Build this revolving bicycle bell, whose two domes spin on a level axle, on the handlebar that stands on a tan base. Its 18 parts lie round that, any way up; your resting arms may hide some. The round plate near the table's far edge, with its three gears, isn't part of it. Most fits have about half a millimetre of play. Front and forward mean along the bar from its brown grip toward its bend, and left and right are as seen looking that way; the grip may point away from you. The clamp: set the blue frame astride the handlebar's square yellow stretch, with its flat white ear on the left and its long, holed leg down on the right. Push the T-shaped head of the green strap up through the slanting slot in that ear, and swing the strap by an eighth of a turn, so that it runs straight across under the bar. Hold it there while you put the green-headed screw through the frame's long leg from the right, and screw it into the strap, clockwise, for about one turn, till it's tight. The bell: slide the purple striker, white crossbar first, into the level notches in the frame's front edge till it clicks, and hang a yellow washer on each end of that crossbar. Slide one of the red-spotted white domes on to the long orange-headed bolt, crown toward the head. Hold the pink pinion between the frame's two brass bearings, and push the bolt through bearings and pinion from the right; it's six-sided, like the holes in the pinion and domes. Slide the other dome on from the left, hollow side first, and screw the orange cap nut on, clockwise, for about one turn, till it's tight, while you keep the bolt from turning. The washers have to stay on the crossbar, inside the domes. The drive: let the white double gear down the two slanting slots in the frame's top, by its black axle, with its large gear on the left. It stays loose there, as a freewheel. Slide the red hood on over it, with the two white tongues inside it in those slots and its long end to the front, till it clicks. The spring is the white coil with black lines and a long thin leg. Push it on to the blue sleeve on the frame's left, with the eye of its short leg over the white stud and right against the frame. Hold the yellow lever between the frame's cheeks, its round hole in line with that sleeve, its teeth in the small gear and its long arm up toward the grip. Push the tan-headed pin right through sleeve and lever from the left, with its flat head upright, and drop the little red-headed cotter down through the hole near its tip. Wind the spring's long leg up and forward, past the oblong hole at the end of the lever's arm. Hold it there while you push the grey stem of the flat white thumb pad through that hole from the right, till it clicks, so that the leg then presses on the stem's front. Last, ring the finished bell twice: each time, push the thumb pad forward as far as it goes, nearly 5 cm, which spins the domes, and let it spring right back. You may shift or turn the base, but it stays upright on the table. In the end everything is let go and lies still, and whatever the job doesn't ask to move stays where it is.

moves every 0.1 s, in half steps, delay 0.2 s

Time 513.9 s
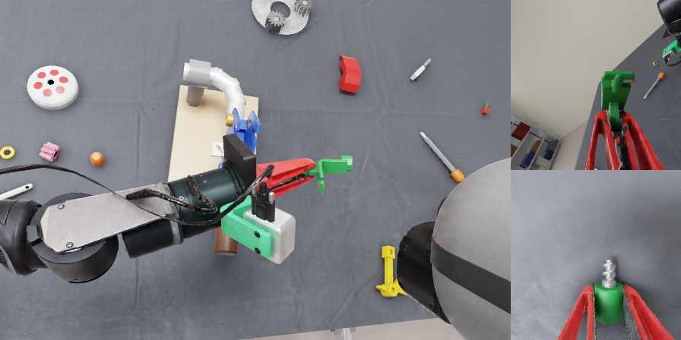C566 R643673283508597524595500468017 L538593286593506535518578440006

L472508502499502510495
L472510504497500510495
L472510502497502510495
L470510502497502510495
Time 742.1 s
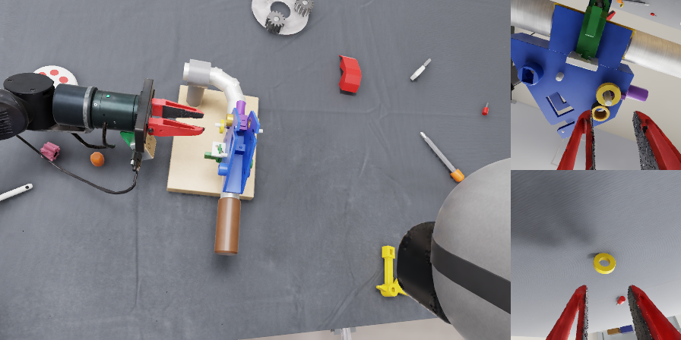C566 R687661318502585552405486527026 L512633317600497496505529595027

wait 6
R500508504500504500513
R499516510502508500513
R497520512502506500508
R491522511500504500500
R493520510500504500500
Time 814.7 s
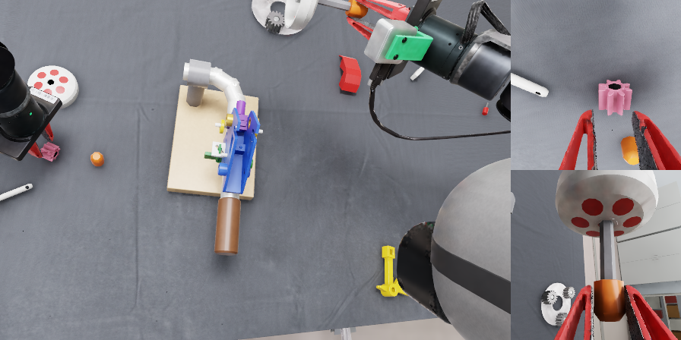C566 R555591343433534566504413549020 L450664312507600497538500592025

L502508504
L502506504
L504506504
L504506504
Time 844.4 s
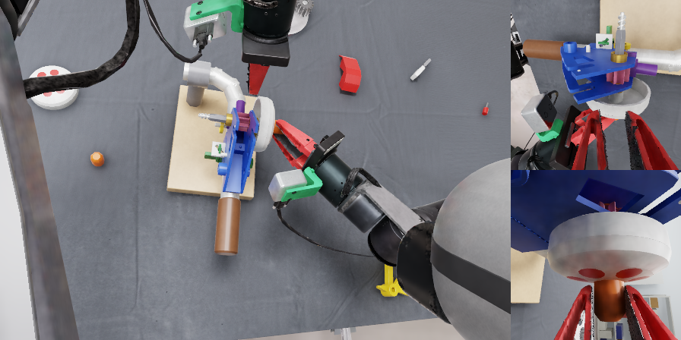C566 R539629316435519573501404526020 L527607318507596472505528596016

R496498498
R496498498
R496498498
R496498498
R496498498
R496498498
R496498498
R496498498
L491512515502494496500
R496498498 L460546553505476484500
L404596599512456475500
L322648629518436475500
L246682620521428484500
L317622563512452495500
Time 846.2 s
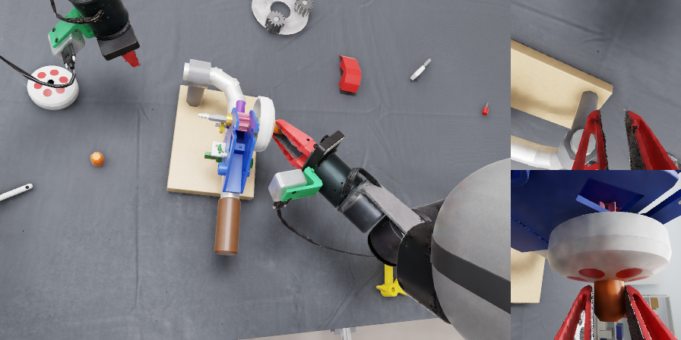C566 R539629316435519573501404526020 L473647348530595509455506589016

L377554485509482513500
L425536486505490508500
L463516489
L492502501
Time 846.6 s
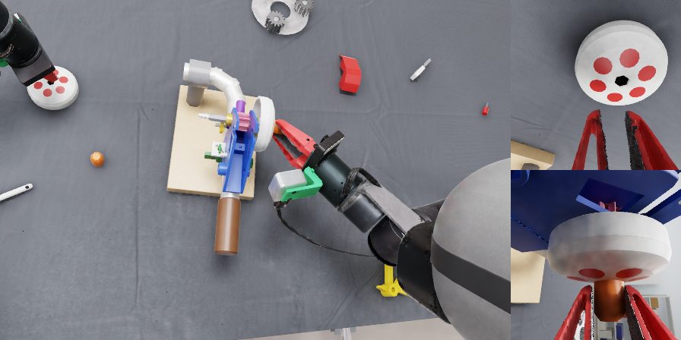C566 R539629316435519573501404526020 L445660343522597514442501581016

hold
hold
L498500504
hold
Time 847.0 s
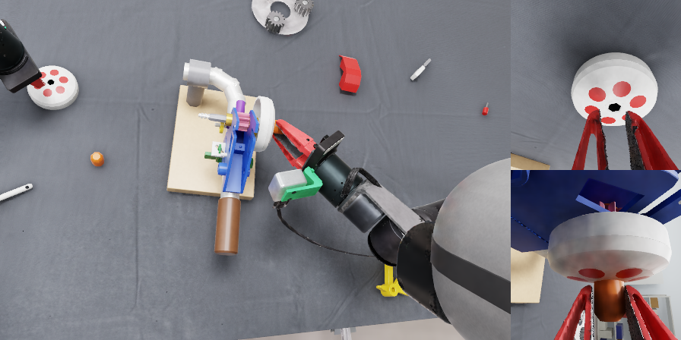C566 R539629316435519573501404526020 L444661343521597515441500581016

hold
hold
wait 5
L502502500500500500540
L504504500498500500540
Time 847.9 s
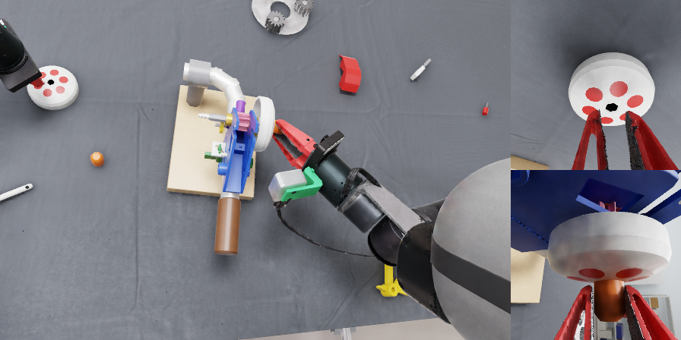C566 R539629316435519574501404526020 L444661343521597515441500581016

L504502500498500498540
L504502500500500498540
L500500500500498500529
L500500498498498500513
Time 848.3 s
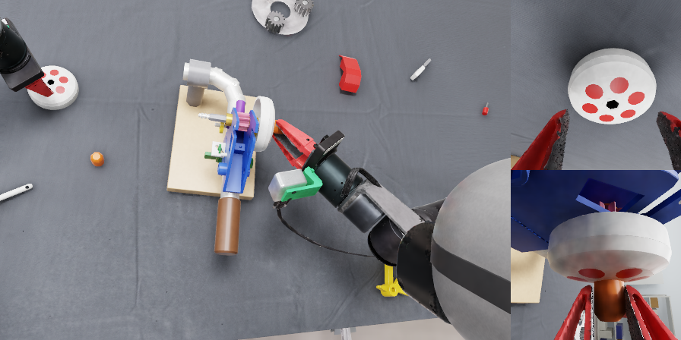C566 R539629316435519574501404526020 L445661344521597516443499582077

L502510500498496500500
L506518504500494498500
L508520503
L506520500
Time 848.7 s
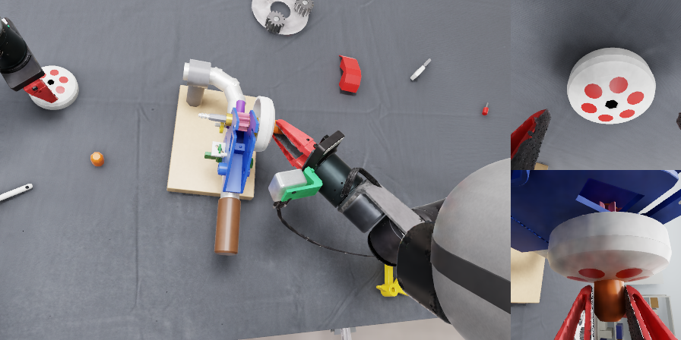C566 R539629316435519574501404526020 L445662344521596516441499581089

L506518502500496500500
L506518504
L506518502500496502500
L504518502
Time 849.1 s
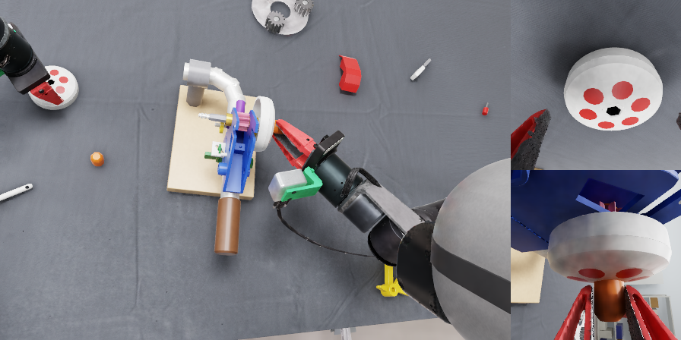C566 R539629316435519574501404526020 L446665345521596516439500580089

L504516502
L504516502
L502512502
L502512500
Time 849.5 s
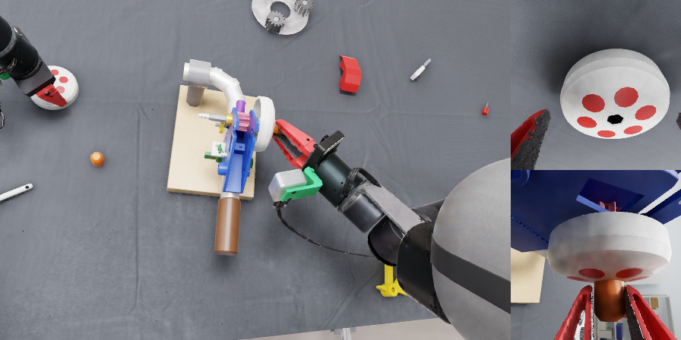C566 R539629316435519574501404526020 L447667346520596517438499578089

L502512500
L502512500500498500500
L502510500
L500508500
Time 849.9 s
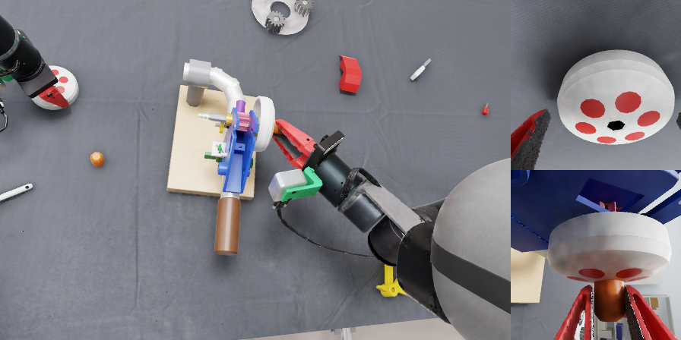C566 R539629316435519574501404526020 L447669346520596517438499578089

L500508500
L500508500
L500510500
L500510500
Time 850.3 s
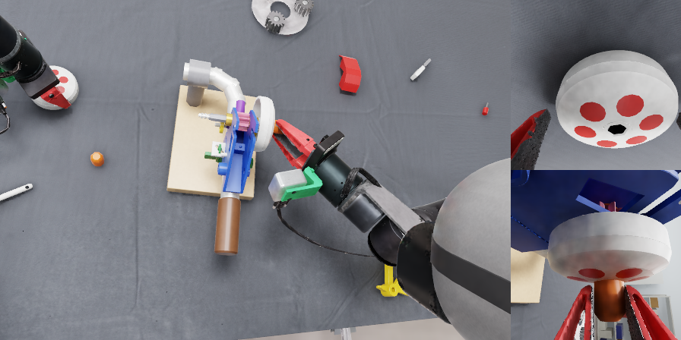C566 R539629316435519574501404526020 L448670346521596517438499578089

L502508500
L502508500
L502508500
L502510500
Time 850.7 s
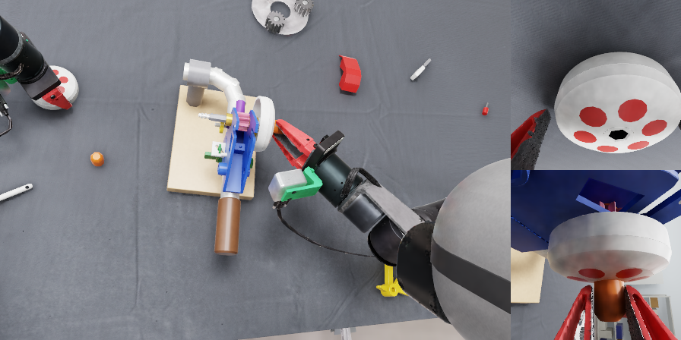C566 R539629316435519574501404526020 L448670346520596517437499578089

L500510500
L500510500
L500506498
L500504498
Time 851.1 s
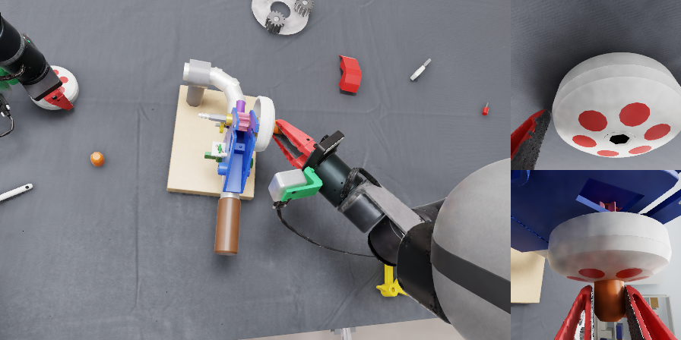C566 R539629316435519574501404526020 L448672346520596517437499578089

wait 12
L496500500
L496502500
L496502498
L494502498
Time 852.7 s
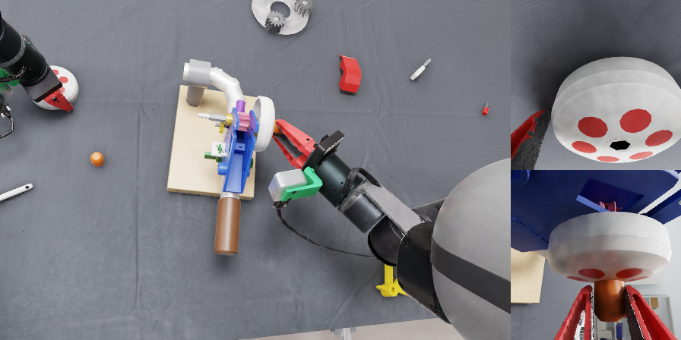C566 R539629316435519574501404526020 L448672346520596517437499578089

L494500498
L496500498
L498500500
hold
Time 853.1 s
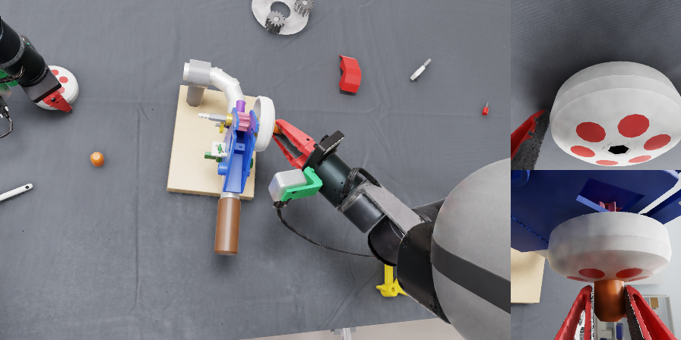C566 R539629316435519574501404526020 L447673346520597517438499578089

hold
hold
hold
hold
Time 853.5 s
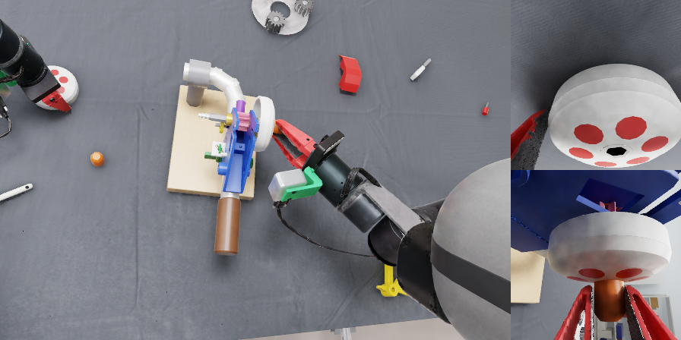C566 R539629316435519574501404526020 L447673346520597517438499578090

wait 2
L500500500500498500460
L498500500500498500460
L498500500500500500460
L498500500500500500460
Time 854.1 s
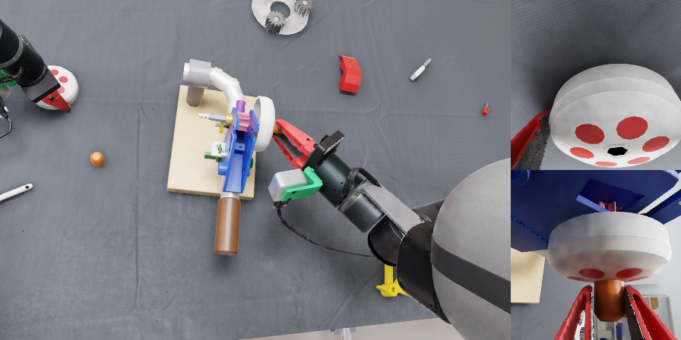C566 R539629316435519574501404526020 L447673346520596517438499578084

L500500500500500500460
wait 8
L500488500
L500476500
L500468502
L499464508
